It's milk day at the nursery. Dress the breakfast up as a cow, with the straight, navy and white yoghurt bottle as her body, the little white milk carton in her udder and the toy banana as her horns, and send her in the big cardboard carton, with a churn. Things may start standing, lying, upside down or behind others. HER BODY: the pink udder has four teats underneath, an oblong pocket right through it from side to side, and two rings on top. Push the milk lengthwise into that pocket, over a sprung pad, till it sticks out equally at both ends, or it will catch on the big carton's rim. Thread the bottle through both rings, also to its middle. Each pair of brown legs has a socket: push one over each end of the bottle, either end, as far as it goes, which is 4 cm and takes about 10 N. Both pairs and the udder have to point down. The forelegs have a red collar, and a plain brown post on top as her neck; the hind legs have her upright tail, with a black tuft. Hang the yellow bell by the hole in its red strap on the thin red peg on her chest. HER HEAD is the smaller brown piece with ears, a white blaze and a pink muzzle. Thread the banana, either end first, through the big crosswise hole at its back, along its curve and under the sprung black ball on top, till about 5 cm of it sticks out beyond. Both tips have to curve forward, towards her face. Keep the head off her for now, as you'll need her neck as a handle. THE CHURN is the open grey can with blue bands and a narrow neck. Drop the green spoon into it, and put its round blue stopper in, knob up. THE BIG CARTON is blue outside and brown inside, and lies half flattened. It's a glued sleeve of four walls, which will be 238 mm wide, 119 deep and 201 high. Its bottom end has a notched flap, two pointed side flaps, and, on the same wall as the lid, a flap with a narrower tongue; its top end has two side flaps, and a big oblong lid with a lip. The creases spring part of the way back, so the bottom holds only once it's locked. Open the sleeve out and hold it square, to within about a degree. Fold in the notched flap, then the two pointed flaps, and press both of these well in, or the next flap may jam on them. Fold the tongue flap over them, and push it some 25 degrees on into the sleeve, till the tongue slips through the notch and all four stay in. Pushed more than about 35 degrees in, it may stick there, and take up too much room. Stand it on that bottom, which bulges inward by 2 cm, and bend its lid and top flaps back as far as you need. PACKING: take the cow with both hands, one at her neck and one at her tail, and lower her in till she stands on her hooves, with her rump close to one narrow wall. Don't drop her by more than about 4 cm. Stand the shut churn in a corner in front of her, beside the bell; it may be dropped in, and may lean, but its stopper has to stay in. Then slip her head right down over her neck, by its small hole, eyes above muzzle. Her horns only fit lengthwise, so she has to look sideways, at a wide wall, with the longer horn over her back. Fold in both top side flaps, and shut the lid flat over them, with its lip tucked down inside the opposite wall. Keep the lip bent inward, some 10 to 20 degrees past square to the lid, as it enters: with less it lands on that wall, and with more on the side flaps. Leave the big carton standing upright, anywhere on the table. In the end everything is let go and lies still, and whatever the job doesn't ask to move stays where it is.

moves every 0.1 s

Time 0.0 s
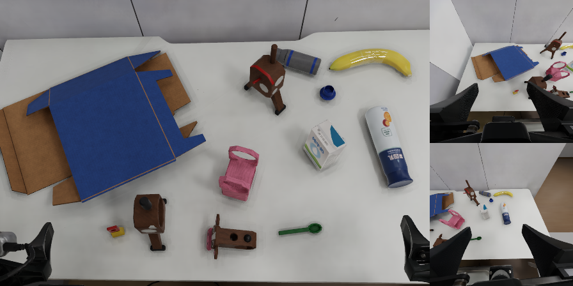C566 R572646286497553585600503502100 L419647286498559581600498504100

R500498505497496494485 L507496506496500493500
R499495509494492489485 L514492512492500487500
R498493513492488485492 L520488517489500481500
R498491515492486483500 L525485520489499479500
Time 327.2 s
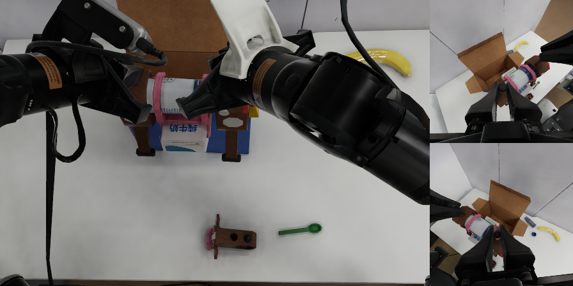C566 R495608328459564565585501552012 L470610328537573557582503443016

R478502538504498499490 L485508538
R482502540504499499490 L489510541
R485501542505498499490 L491509543
R488500540506498499490 L494507542501500499490
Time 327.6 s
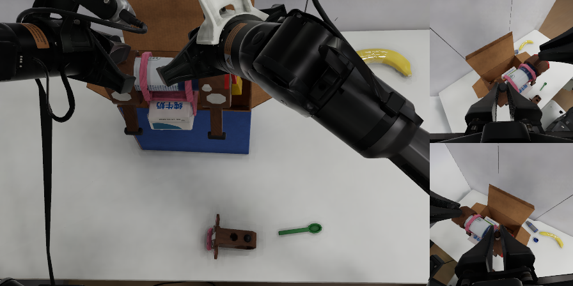C566 R489611339460565565585501552012 L464612339536574557582504443016

R491499536506498500490 L496505538
R494498531505498500490 L498504533
R496496522505498500490 L500503523
R497496519505498500490 L501502520
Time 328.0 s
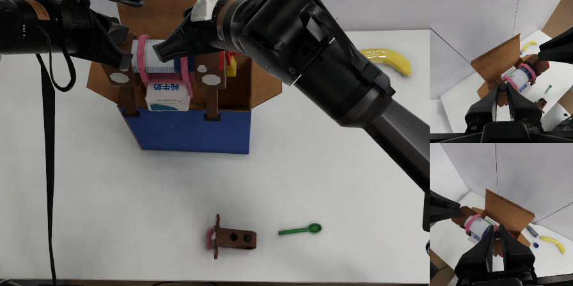C566 R487613349460565565585501552012 L462614348536574556582504443016

R497496517505499500490 L502502519
R498496517505499500490 L502502519
R498496516505499500490 L502503518
R498496515505499500490 L502502517
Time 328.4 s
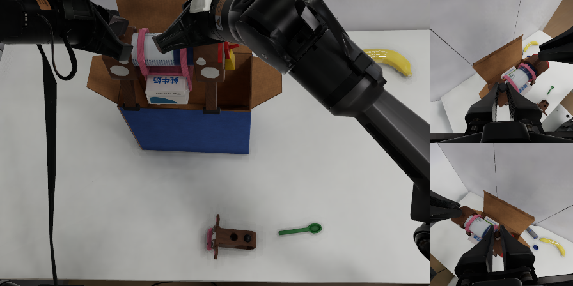C566 R486613352460565565585500552012 L462615352536574556582504442016

R498495515505499500490 L502502516
R498495515505498500490 L502502516
R498495513505498500490 L503502514
R499495510505499500490 L503501512
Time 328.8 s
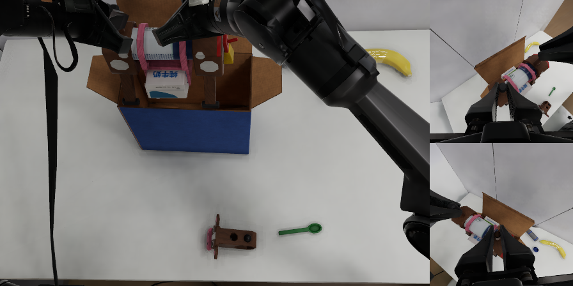C566 R486614355460565565585500553012 L461615355536574556582504442016

R500494507505499500490 L503501509
R500494506505499500490 L503500508
R499494506505499500490 L503500507
R499494506505499500490 L503500507
R499493505505499500490 L503500507
R499494506505499500490 L503500507
R499494505505499500490 L503501507
R499494505505499500490 L504500507
R499493505505499500490 L503500506
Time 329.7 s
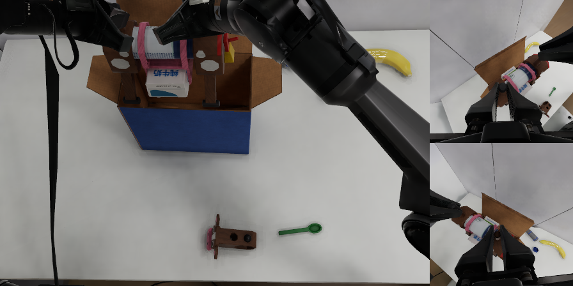C566 R486614356460565565585500552012 L462616356536574556581504442016

R500493505505499500490 L503500506
R500493506505499500490 L502500506
R500493506505499500490 L502500506
R499493505505499500490 L502500506
R499493504505499500490 L503500505
R499493505505499500490 L503500505
R500493505505499500490 L502500505
R500493505505499500490 L502500505
R499493505505499500490 L502500504
R499493505505499500490 L502500504
R499493504505499500490 L501500504
R499493504505499500490 L501500504
R499493504505499500490 L501500504
R499493504505499500490 L502500504
R499493504505499500490 L502500504
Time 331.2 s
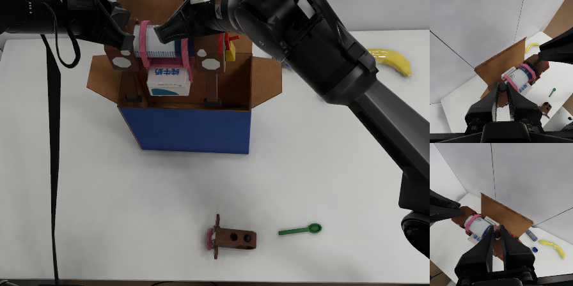C566 R487614356460564566585499552012 L462616356537574557582503442016

R499494504504499500490 L501500503
R499495503503499501490 L501500502
R499496502
R499496502
